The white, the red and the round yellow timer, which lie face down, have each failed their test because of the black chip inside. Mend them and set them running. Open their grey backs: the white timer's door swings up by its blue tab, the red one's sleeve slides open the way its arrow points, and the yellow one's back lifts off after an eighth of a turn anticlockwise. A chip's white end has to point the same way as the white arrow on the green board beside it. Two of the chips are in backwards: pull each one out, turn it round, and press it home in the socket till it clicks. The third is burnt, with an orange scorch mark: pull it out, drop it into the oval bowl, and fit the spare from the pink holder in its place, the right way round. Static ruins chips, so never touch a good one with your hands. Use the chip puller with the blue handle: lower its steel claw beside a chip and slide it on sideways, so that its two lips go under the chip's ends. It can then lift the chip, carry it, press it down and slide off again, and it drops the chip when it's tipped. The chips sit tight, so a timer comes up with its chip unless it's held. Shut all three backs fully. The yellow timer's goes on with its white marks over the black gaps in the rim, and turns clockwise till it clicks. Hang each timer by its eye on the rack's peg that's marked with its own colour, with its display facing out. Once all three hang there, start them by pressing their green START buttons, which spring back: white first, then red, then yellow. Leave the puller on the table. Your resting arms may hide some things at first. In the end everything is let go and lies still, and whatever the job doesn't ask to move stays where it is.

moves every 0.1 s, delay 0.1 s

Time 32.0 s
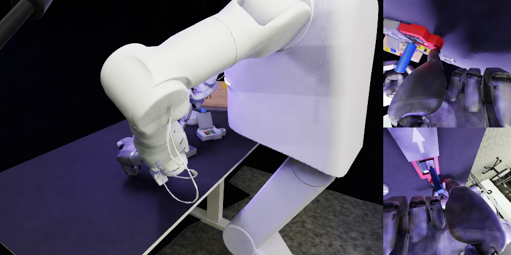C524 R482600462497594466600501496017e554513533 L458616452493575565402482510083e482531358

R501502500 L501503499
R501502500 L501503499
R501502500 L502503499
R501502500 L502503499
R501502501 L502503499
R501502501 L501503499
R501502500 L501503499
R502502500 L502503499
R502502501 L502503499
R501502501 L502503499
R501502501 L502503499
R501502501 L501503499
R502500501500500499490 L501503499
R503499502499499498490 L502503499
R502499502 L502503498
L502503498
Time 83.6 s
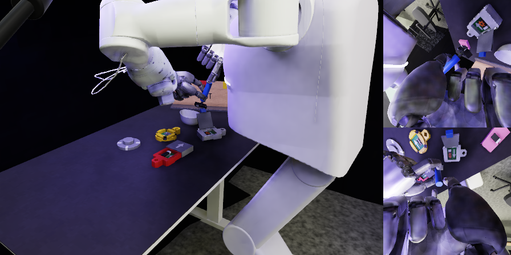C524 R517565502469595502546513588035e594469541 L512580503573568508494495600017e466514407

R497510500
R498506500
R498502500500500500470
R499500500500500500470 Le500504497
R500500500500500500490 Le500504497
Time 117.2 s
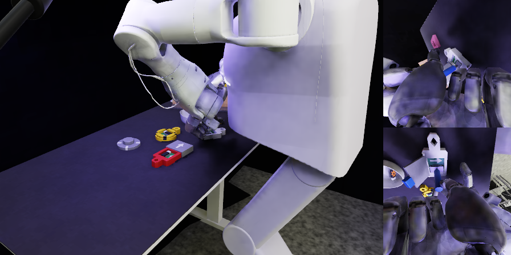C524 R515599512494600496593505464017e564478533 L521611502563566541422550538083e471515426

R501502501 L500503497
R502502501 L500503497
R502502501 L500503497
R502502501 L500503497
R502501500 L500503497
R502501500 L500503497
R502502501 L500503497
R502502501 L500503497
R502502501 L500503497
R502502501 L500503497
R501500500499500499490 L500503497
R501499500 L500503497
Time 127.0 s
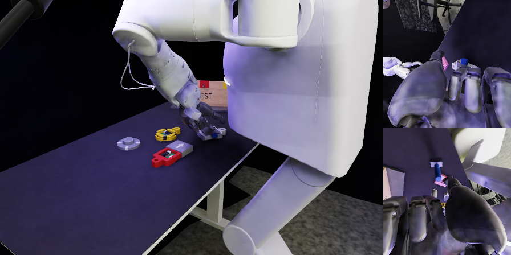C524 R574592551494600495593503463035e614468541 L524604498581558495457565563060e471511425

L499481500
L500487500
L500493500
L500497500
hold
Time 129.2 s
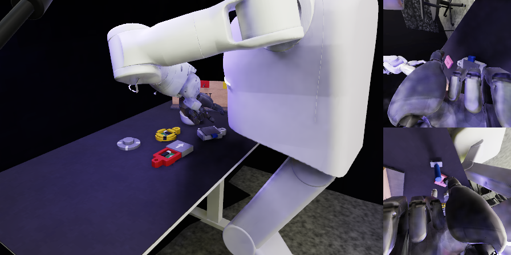C524 R574592551495600495593503463035e614468541 L524598499581558495457565563060e469527410

hold
hold
hold
L491501494503501503493
L483503488506503506493
L466505475512506512476
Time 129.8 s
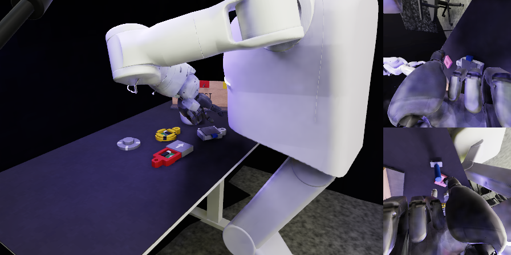C524 R574592551495600495593503463035e614468541 L521599497579561495457561566055e469526406

L452506465518509517480
L444507460519509519473e497480447
L443507458520510519481e503482447
L452508465517509516492
L461510470514507513500
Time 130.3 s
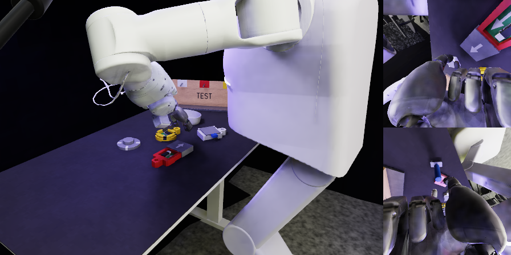C524 R574592551495600495593503463035e614468541 L496603478556583508457521588010e468519384

L479511484507503507500
L494512495
L501506501
L501502501
hold
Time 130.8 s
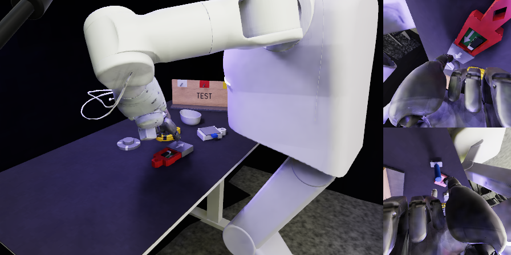C524 R574592551495600495593503463035e614468541 L488607472549586513459510591010e469519378

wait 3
L502502501
L503504501501499500500
L502512500
L501520499
L501517500
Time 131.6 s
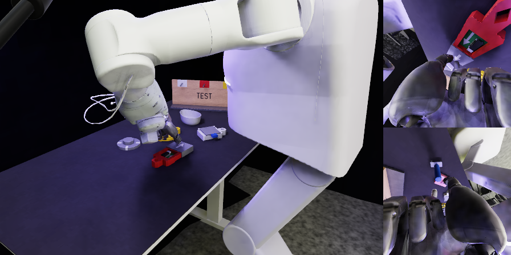C524 R574592551495600495593503463035e614468541 L489611473549586514458509590010e469521379

L501512500
L500508500
L500506500
L500503500
L500502499
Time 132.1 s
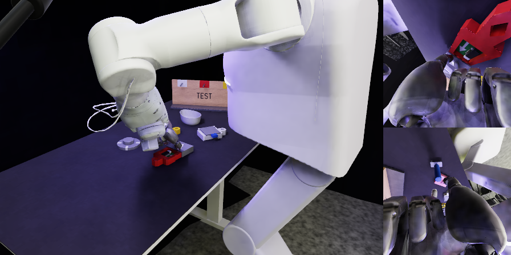C524 R574592551495600495593503463035e614468541 L489616473549586515459508591010e469523381

L499502499
L499502499
L499502499
L500502498
L500502498
L499502498
L499502498
L500502498
L500502498
L499502498
L499502498
L500502498
L500501499
L496501494
L492501489
L490501486
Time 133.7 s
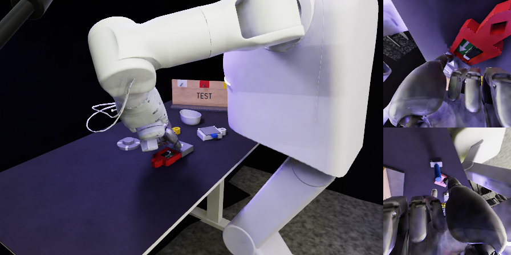C524 R574592551495600495593503463035e614468541 L488616472549586515459508591010e469523381

L489501487
L489501487
L490501487
L490501487
L490501487
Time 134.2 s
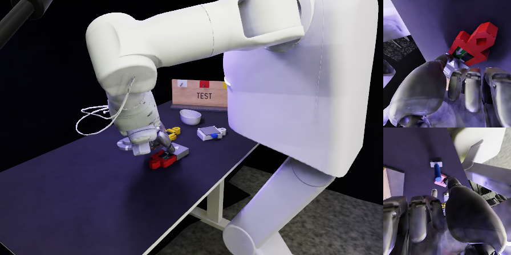C524 R574592551495600495593503463035e614468541 L483616465549586514459508591010e470522376

L490501488
L490501488
L494501492
L497501497
L499498499
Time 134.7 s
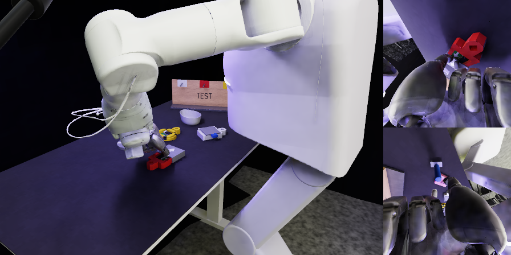C524 R574592551495600495593503463035e614468541 L479616461549586514459508591010e471520373

L499495499
L499487499
L499480499
L499479500
L499482500
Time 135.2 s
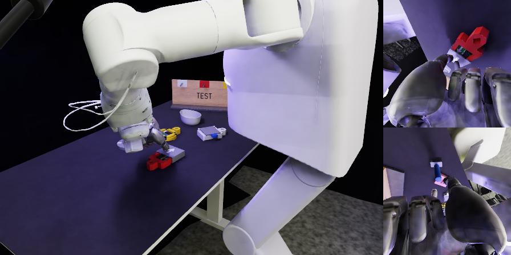C524 R574592551495600495593503463035e614468541 L479610460549586514459509591010e472518370

L499488500
L499492500
L499496499
hold
hold
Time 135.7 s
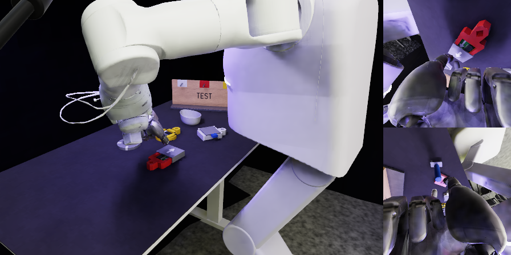C524 R574592551495600495593503463035e614468541 L479605460549586514459508591010e472516368

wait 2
L501502501
L502505502
L504510505
L505514507
L506517507
L505518506
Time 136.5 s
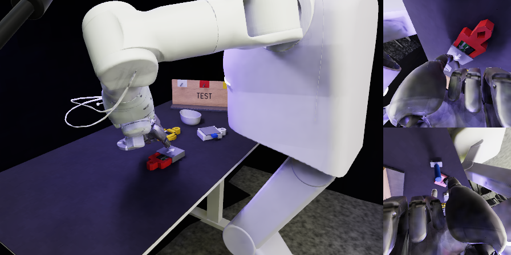C524 R574592551495600495593503463035e614468541 L481610462549586514458509591010e471518371

L503516503
L501513501
L501509501
L501506501
L500504500
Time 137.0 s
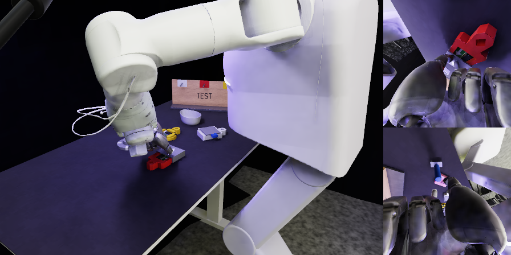C524 R574592551495600495593503463035e614468541 L482616464549586514459508591010e470521375

L499503498
L496503494
L493503491
L492503489
L492503489
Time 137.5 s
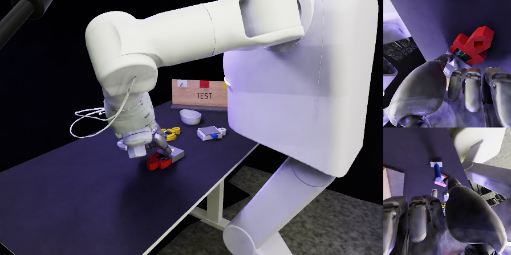C524 R574592551495600495593503463035e614468541 L481616463549586515459508591010e471521375

L492503489
L492503489
L492503489
L492503489
L494503493
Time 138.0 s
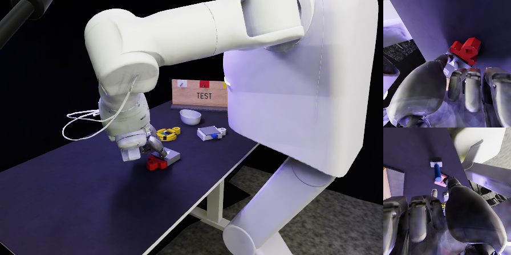C524 R574592551495600495593503463035e614468541 L477616458549586515459508591010e471520372

L497503496
L498500497
L498497498
L499489499
L500481500
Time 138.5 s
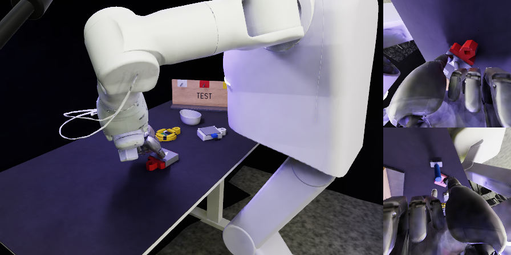C524 R574592551495600495593503463035e614468541 L476615457549586514459509591010e472519371

L499481499
L499484499
L499489500
L499493500
L499497500
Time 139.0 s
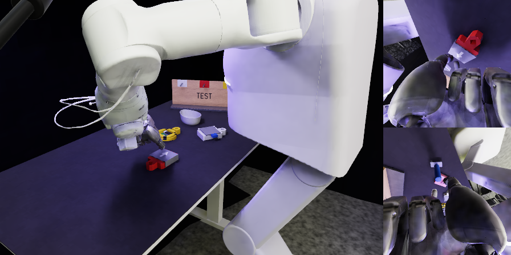C524 R574592551495600495593503463035e614468541 L476607457549586514459509591010e473516367

hold
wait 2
R491501497499501501500 L493502505499503504505
R482503495 L486504509499506508505
R464506491498502503500 L471506521498511517518
R449508487497504504500 L459508531497515525517
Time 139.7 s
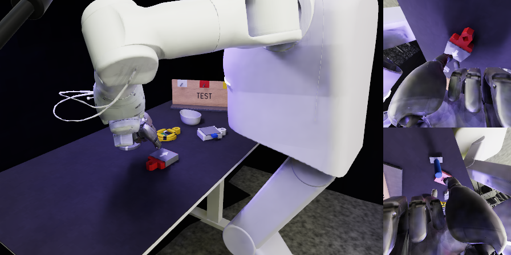C524 R568592550493600494592504462035e613470542 L471608459541591509464506593017e471515371

R441509484496504504506 L456503540497516528525
R438509483496504505506 L455499544497516528518
R439510483497504505506 L457493547497515526518
R439511483497504505500e462525509 L460489549498513526511
R438510483496504505505 L470492540499510521506
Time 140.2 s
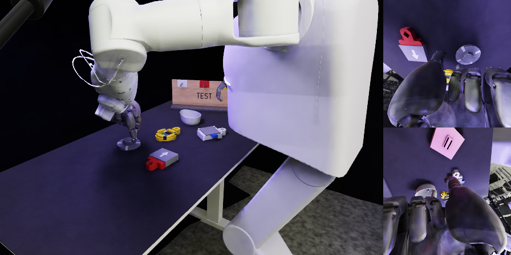C524 R535597541483598489588510454042e604483549 L446607481492600499490500600051e466514393

R437510482496504505500 L480496530499508515500
R438511482496504505500 L491503516500504507500
R438510482496504505500 L499508505
R437510482497504505500 L500507500
R437510481497504505500 L501502501
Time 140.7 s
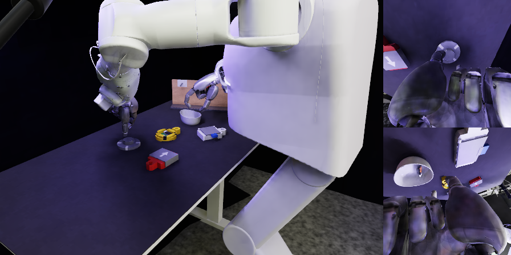C524 R501602533472595484583515446045e582496549 L439608491474597500499500600054e466515405

R449511484497503504500
R462513488497502502500
R481513493
R496511496
R500506499
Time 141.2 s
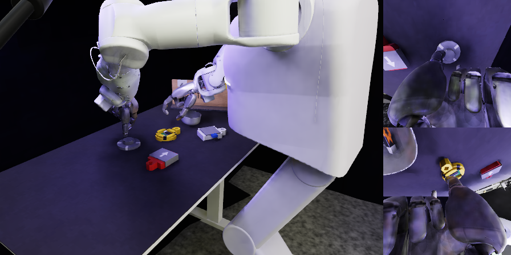C524 R481608528467593482580517442045e568508544 L439608492474597500499500600054e466515405

R500502499
hold
hold
L500504499
L500508498499500500500
L500516499
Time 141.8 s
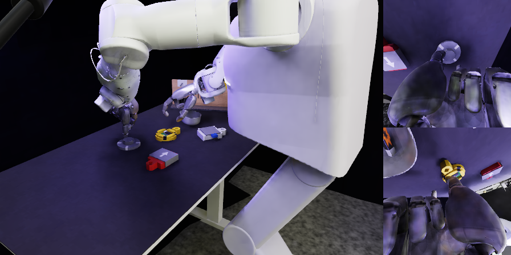C524 R481609527467593482580517442045e568509543 L439609491474597500499500600054e466516405

L500522500
L501519500
L500512500
L500506500500500500492
L501502500500500500492
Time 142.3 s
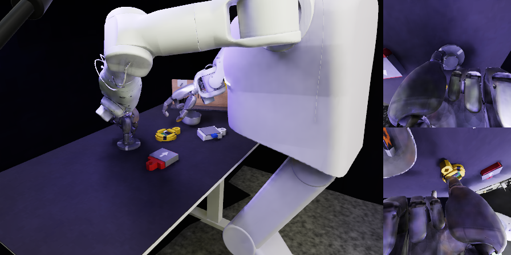C524 R481609527467593482580517442045e568509543 L439617491474597499499501600053e467520408

L501500501500500500488
L501500501500500500492
L501501500500500500488
L501501500500500500491e500496504
L501501500500500500495e500496504
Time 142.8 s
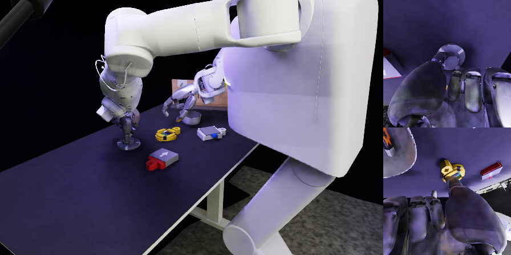C524 R481609527467593482580517442045e568509543 L440618492474597500499500600037e467520409

L501501500499500500495
L501497499499500500495
L501493499499500500505
L503484502
R499500500 L508479504
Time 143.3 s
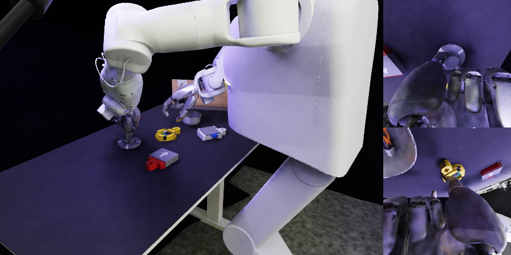C524 R481609527467593482580517442045e568509543 L441615492474596499499501600037e467518410

Re496497497 L528480516
Re496497497 L548484526
L555486529501501500500
L555486529
L545490524500501500500
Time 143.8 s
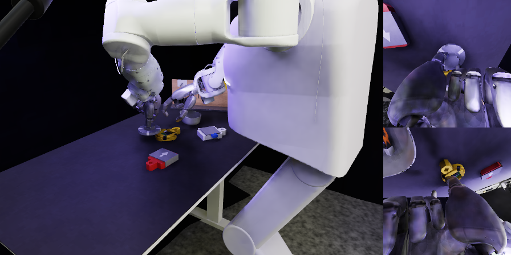C524 R481609527467593481580517442045e567508543 L461606503474596499499500600037e467514412

L537495520
L519503510
L506510503
L499507500
hold
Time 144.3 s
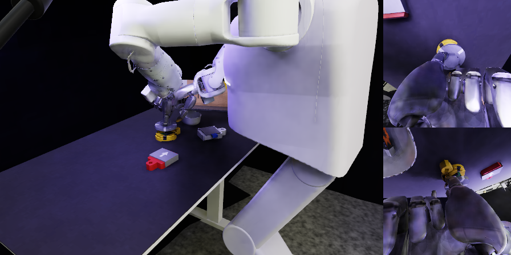C524 R481609527467593482580517442045e567508543 L474607509474596500500501600037e469515419

hold
hold
L499503499501499499500
L498507498502499498500
L498510498
L499510499
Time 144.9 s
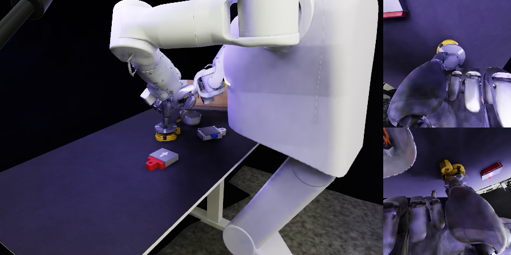C524 R481609527467593482580517442045e567508543 L473609509475597501500499600037e469516418

L501506500
hold
hold
hold
R499507500 L500501500
R498514500501499501500 L500502501500500501500
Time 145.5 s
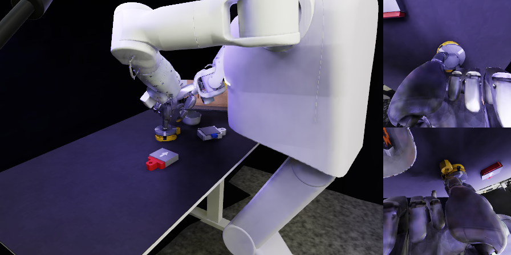C524 R481609528467593482580517442045e567509543 L473611509475597501500499600037e469518419

R499515499 L500504500
R501513499 L500506500
R501509500 L500506500
R500506500 L501506500
R500503499 L500504500
